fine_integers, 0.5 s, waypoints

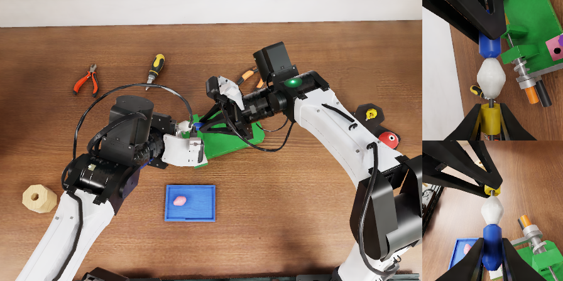R 333 42 208, -14 89 -43, 97 3 -25, 15. L 326 113 221, 62 -34 -71, -72 12 -69, 16. Camera 39 34 883, 36 0 -93, -2 -100 -1
33312,4188,20810,-15648,-13851,-7067,1520,32585,11268,22068,-16185,20982,-10053,1559

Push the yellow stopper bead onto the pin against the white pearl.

32844,4806,21506,-15207,-14023,-7182,0,32053,9368,21623,-16114,21608,-10793,1164
